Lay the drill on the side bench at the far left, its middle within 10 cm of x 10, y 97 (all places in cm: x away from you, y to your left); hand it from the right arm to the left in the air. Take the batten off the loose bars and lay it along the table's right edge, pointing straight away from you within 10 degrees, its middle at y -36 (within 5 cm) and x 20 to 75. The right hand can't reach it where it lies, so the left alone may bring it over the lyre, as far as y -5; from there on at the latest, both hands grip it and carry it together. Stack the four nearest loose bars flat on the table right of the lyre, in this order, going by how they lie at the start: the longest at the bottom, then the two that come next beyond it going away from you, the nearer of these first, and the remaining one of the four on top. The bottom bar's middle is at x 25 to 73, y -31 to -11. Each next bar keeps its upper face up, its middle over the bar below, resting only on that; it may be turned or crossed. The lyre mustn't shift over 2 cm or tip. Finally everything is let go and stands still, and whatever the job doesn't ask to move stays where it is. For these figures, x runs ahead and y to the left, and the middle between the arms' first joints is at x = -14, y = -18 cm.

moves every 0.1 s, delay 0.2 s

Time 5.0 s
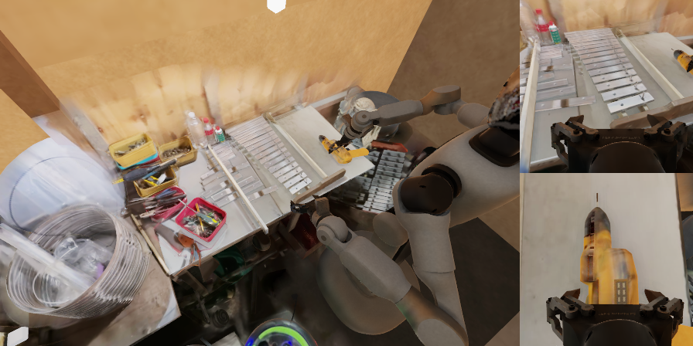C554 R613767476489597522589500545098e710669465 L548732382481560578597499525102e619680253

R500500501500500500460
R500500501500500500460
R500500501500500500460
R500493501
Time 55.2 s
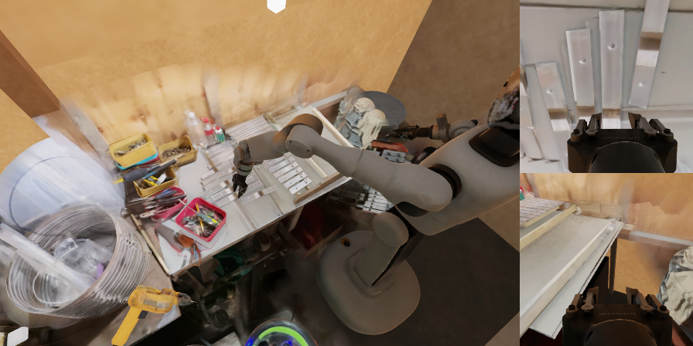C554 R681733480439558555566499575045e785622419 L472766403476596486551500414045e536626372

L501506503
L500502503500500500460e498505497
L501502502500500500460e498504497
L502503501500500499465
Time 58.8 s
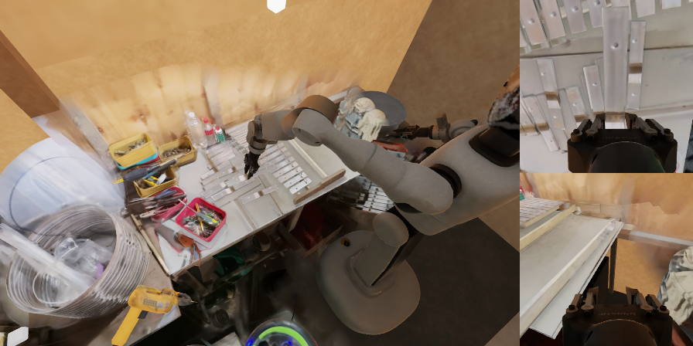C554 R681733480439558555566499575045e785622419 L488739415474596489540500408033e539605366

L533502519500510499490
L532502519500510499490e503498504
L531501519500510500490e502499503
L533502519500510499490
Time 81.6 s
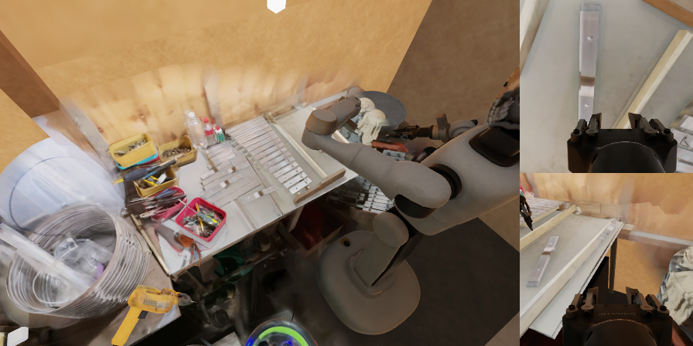C554 R681733480439558555566499575045e785622419 L581746471476596515446500416045e550641392

L473496490500493501500e491486489
L464498488501491501500e488485486
L463498489501491502500
L465499487501491501500
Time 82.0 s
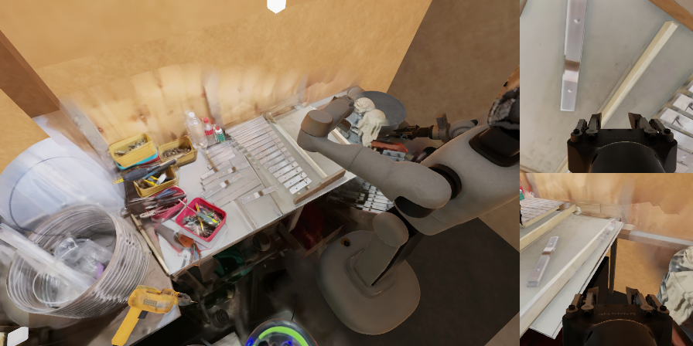C554 R681733480439558555566499575045e785622419 L571743466474596513454500411045e545638387

L466499488501491501500
L465499488501491501500
L466499489501491501500
L464499489501491501500e492492487
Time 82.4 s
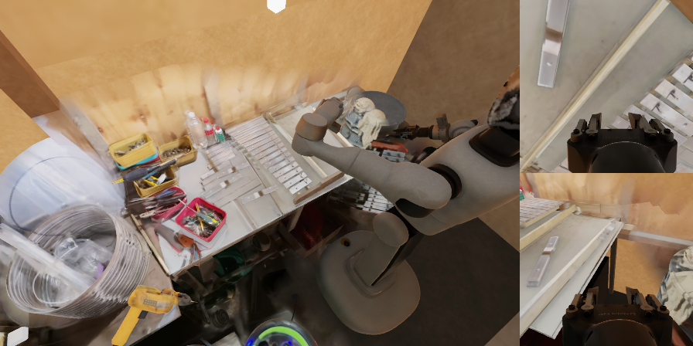C554 R681733480439558555566499575045e785622419 L557743461471595511466500406045e540636381

L464499488501491501500e493491488
L463498489501491502500
L463499488501491502500
L464499489501491501500
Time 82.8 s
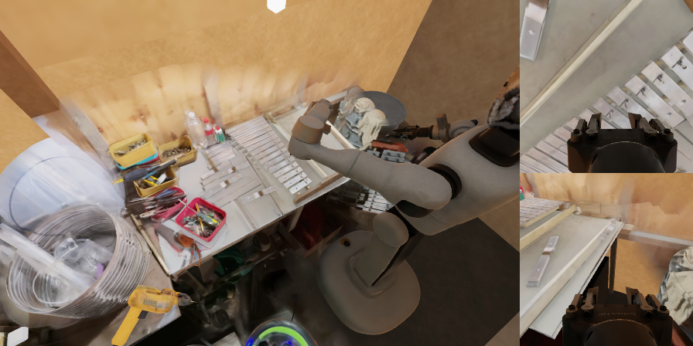C554 R681733480439558555566499575045e785622419 L543743456468595508478500403045e537634375

L464499488501491501500
L464498489501491501500
L464499489501490501500
L463499489501490502500
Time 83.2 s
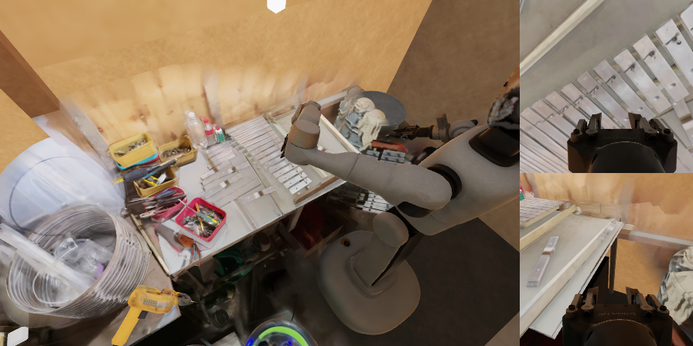C554 R681733480439558555566499575045e785622419 L529743451466594504490501401045e534634370

L463499487501491502500
L464500486500491501500
L464500487500490501500e497498494
L464500488501490501500
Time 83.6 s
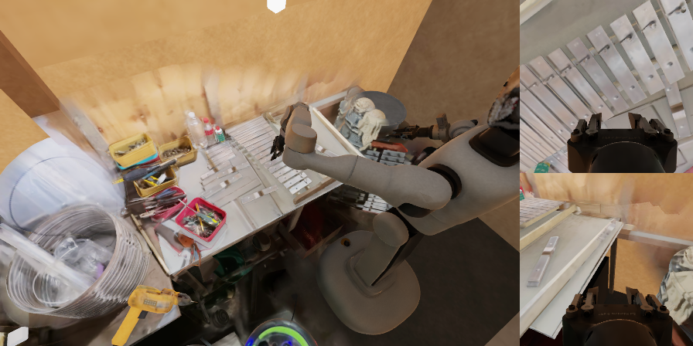C554 R681733480439558555566499575045e785622419 L515742447464593501503502400045e532634366

L462498488501491502500
L462498487501491502500
L464500487501491501500
L463501486501490501500
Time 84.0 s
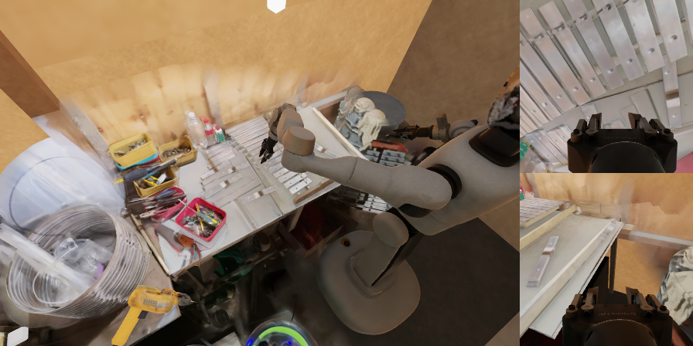C554 R681733480439558555566499575045e785622419 L502742442463593497515502401045e531634364

L462500487501490501500
L463501488501491501500
L463502487501492502500
L465506486501492501500
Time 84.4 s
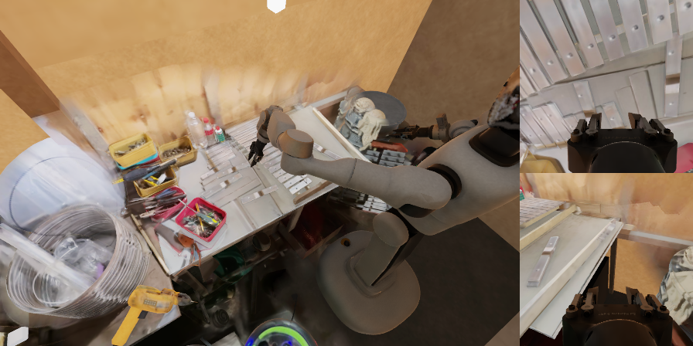C554 R681733480439558555566499575045e785622419 L488743437463593492528503404045e530636362

L466509486500493501500
L466512486500494501500
L471513489501495501500
L479509491501496501500
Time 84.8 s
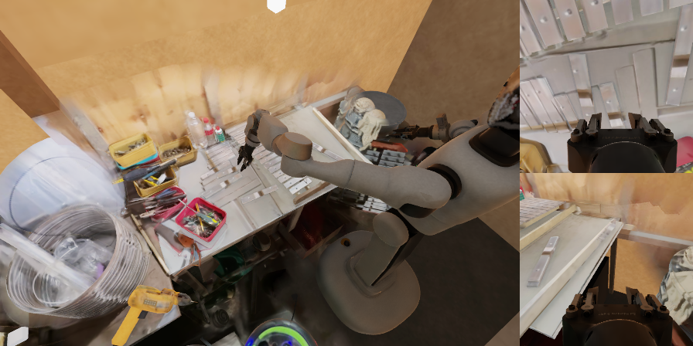C554 R681733480439558555566499575045e785622419 L475746432463592489537504407045e530639363

L483507494
L485507496501498500500
L485507493
L486505494500498501500
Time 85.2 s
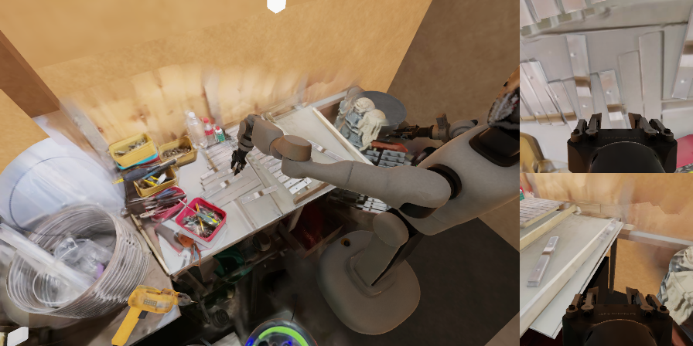C554 R681733480439558555566499575045e785622419 L467750428463592488541505409045e531643364

L491503497
L493502499
L493502498501499500500
L493503498
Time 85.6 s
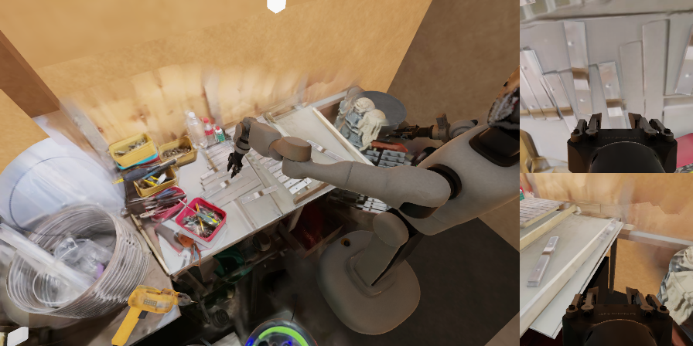C554 R681733480439558555566499575045e785622419 L463752426463592487543505410045e532645365

L493503498500498501500
L493503498
L494502498
L495501498
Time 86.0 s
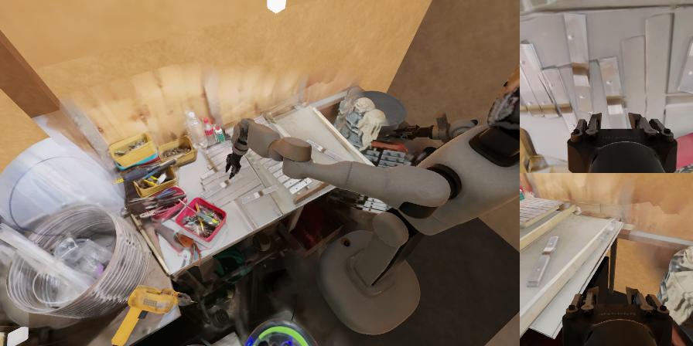C554 R681733480439558555566499575045e785622419 L461753426463592487544505410045e532646366

L497500500
hold
hold
hold
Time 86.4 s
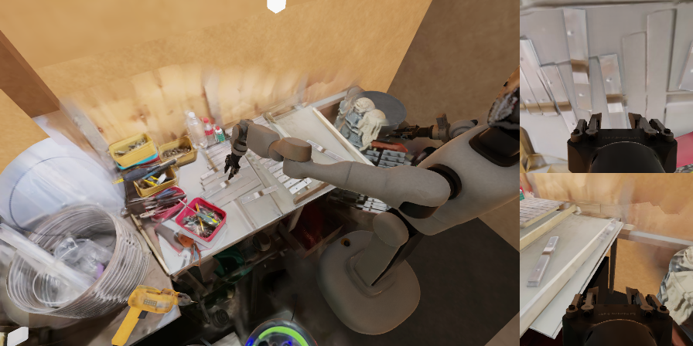C554 R681733480439558555566499575045e785622419 L460753425463592486545505411045e533647367

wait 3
L500507500
L500514500
L500520499
L499522499
L498522499
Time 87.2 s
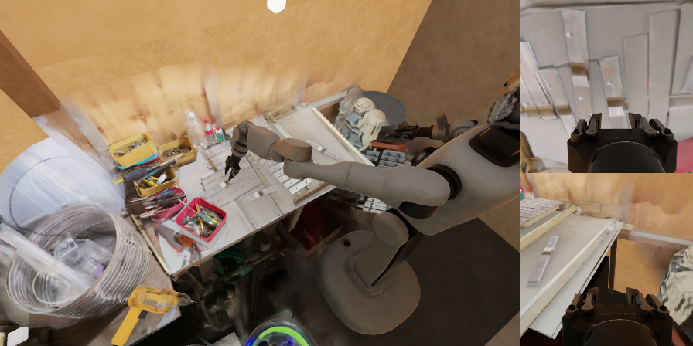C554 R681733480439558555566499575045e785622419 L460757425463592487544505411045e534650368

L498520499
L498515499
L498511498
L498507499
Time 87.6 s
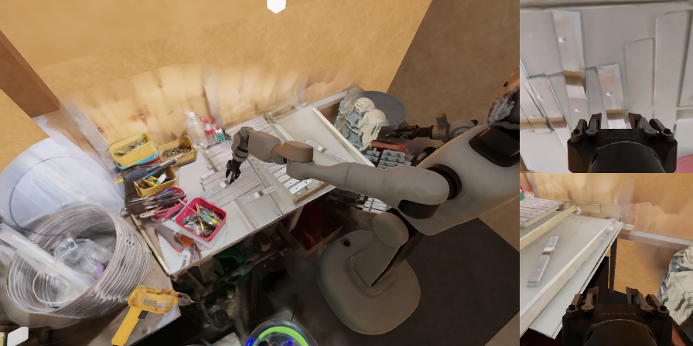C554 R681733480439558555566499575045e785622419 L460766426463592487544505411045e536656371

L499505499
L500503499500499500460
L501503499500499499460
L502502499500500499465
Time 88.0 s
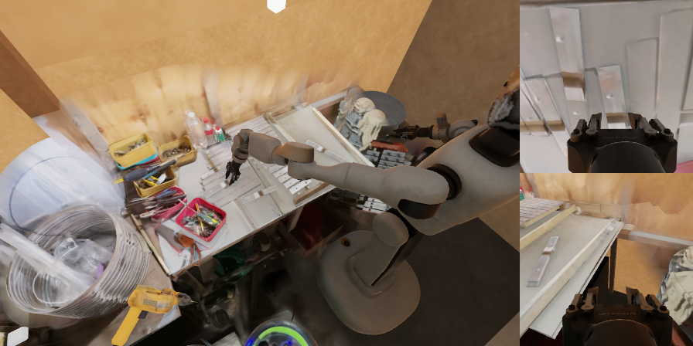C554 R681733480439558555566499575045e785622419 L459768425462592487545506411040e538658372

L502501499500500500466
L502501499500500500466
L502495499
L502488499
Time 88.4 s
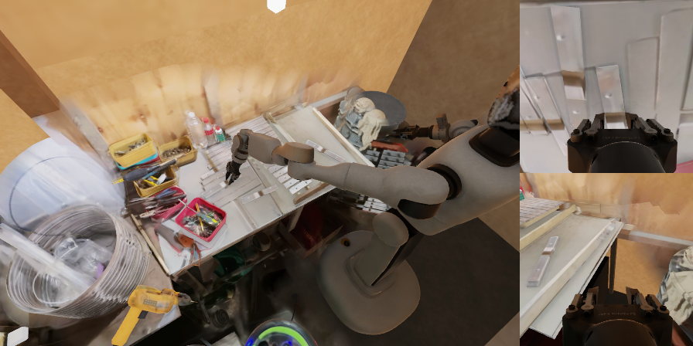C554 R681733480439558555566499575045e785622419 L459768425462592487546506411035e537658372

L500476500
L499468500
L499468501
L501471500
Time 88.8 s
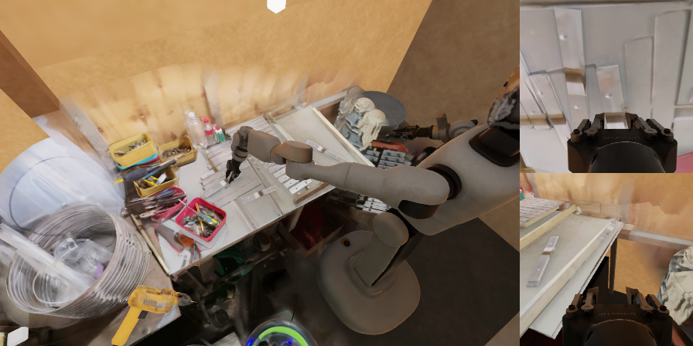C554 R681733480439558555566499575045e785622419 L459762425463592487546506411035e535653369

L501484500
L500494500e498501496
Le499504498
hold
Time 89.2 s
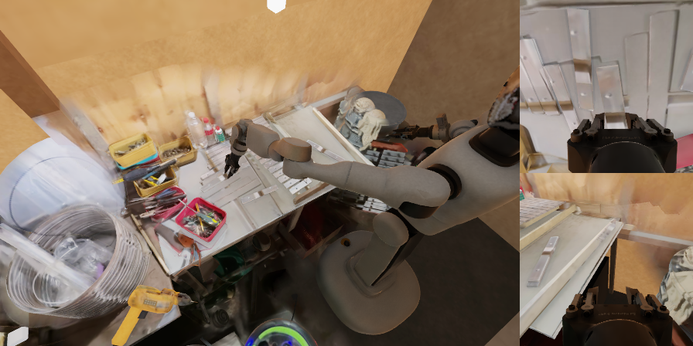C554 R681733480439558555566499575045e785622419 L459753425463592487545506411035e532647366

L499499498
L499499498
L499499499
hold
